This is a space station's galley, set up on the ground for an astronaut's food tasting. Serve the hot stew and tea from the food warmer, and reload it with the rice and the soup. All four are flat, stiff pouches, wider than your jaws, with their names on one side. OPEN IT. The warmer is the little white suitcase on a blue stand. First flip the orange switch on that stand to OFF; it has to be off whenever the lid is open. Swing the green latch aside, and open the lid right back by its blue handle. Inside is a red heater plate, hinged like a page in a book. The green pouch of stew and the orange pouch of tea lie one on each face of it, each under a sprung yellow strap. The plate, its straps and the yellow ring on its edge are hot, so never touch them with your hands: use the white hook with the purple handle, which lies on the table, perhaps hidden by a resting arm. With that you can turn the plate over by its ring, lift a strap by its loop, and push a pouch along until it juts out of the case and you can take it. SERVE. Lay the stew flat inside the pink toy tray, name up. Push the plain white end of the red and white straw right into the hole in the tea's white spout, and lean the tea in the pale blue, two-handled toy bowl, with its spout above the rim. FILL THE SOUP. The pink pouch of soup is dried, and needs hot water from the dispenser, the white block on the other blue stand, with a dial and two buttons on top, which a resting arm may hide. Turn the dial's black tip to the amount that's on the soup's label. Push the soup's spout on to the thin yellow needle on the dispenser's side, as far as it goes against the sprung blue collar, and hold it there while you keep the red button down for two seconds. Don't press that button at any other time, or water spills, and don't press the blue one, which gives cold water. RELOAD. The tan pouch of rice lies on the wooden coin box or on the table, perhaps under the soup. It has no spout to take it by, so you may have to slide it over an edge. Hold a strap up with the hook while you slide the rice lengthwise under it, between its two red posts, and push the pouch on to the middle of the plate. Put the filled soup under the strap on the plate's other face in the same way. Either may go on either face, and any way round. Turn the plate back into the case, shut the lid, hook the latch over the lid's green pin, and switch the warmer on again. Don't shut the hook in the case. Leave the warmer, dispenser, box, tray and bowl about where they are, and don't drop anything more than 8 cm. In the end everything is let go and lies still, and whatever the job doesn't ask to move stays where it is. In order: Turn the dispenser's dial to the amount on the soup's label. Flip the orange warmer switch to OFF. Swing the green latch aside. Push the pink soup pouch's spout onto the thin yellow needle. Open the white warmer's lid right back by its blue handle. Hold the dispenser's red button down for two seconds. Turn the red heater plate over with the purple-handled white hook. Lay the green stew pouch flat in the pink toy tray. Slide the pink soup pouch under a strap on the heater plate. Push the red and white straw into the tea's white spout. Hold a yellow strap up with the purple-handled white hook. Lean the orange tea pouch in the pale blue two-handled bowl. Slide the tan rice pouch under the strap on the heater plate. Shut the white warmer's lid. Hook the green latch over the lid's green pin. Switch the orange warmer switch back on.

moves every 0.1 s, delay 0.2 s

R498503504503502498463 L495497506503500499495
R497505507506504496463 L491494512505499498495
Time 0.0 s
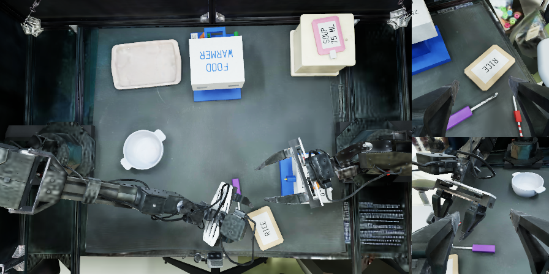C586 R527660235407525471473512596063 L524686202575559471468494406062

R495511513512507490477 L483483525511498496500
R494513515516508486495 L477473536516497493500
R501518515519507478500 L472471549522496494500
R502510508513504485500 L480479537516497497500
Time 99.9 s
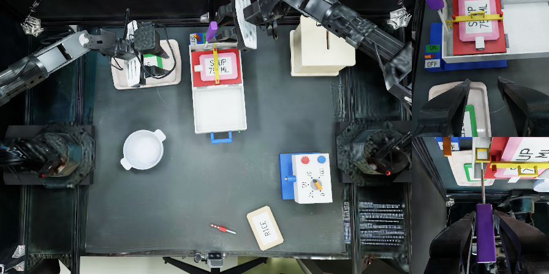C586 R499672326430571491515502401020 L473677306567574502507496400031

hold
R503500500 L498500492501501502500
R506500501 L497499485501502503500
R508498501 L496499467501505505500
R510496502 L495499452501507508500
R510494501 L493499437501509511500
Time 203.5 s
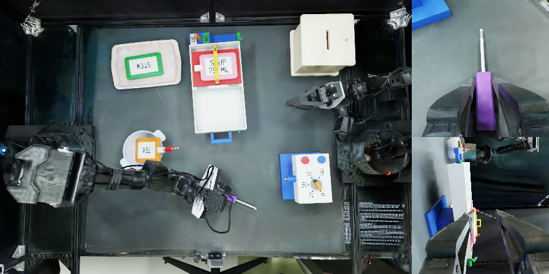C586 R551682285403501476500400498026 L515714212576557470464499407020

L500502492
L500503492
L500503492
L499502493
L498503494
L498503495
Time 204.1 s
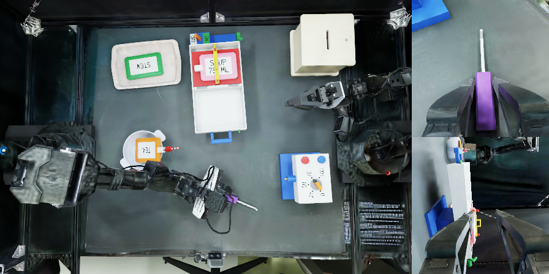C586 R551682285403501476500400498026 L516714211577556469464499407020

L498502497
L498503498
L498502498
L498502499
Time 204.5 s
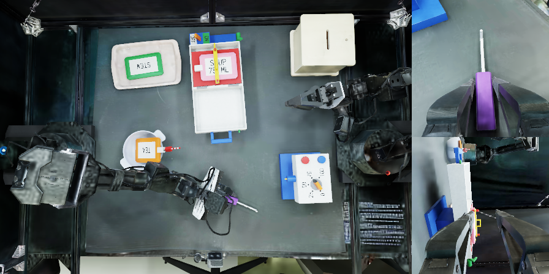C586 R551682285403501476500400498026 L516714210577555468463499407020

L499502499
L499502499
L499502499
L499502499
L498502500
L498501500
L499502500
L499502500
hold
L499502500
L499503500
L498503500500500501517
L498502500500500501517
L499502500500500501513
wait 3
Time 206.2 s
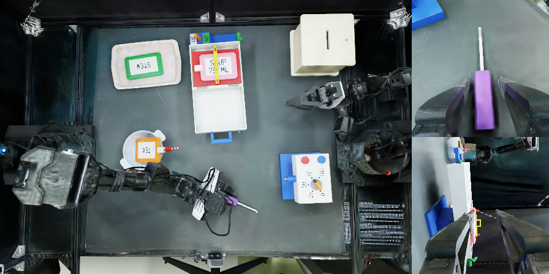C586 R551682285403501476500400498026 L515715210576556468462499408035

hold
L499496501
L500492501
L499480501
L499467502
L499453507503499499491
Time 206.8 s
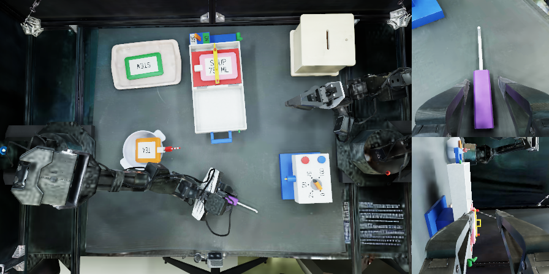C586 R551682285403501476500400498026 L515715209575557468462499408035

L500445513506497500491
L497449518512496504495
L495455521516495506500
L496462524518493506500
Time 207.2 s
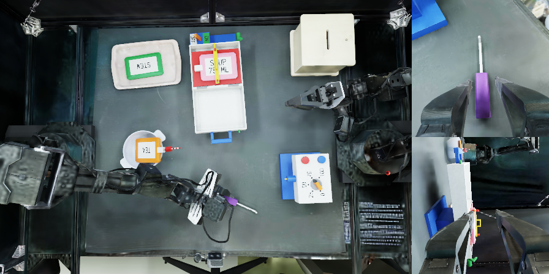C586 R551682285403501476500400498026 L512705210572563472462503408027

L501469520513493502500
L503470525517492501500
L501469530522489501500
L499465534526486501500
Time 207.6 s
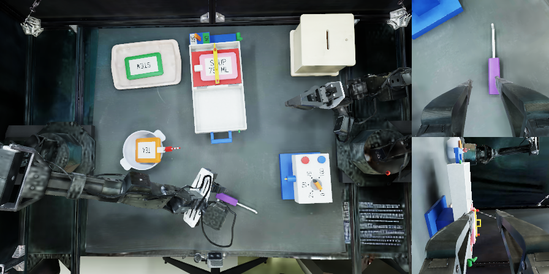C586 R551682285403501476500400498026 L508699216565575491467518407027

L499469534528484500500
L499473534529483500500
L498480534529483499500
L497487534530483499500
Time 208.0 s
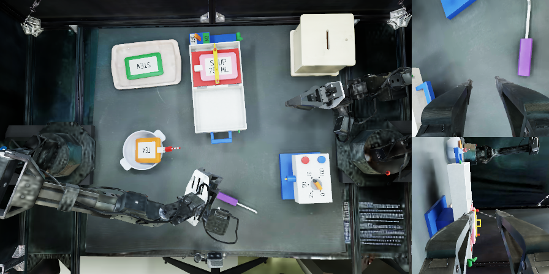C586 R551682285403501476500400498026 L506695227559576526479546414027

L497491533530483497500
L497493532530483496500
L499496531528485496500
L500499530525487496500
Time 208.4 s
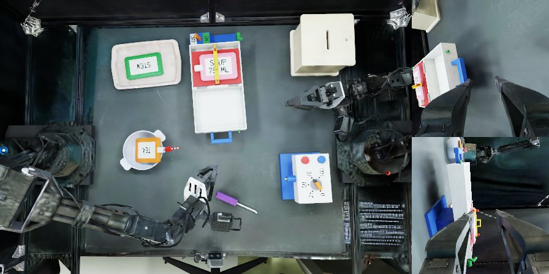C586 R551682285403501476500400498026 L504695238549560563493575434027

L504502527518490496500
L506504524512493496500
L507503520506495496500
L507500518502496497500
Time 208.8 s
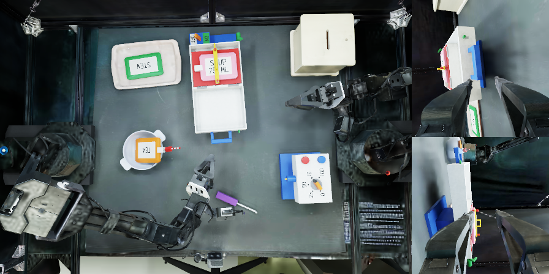C586 R551682285403501476500400498026 L503699246541538583500591458027

L505497515500497497500
L505495512499497497500
L504494510499497497500
L504494511499497497500
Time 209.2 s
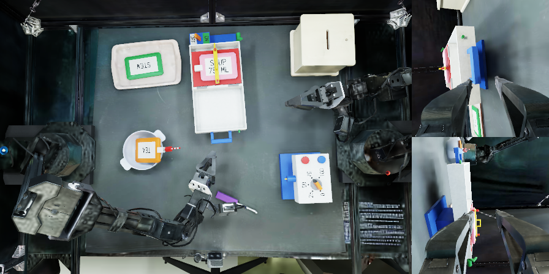C586 R551682285403501476500400498026 L504701249540535585501592461027

L504494511499497497500
L504494511499497497500
L503494508499498498500
L502495504
L501495501
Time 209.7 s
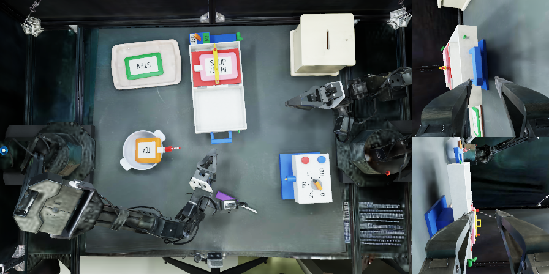C586 R551682285403501476500400498026 L505701251539535585503592461027

L501496499
L500496500
L500496500
L500498500
hold
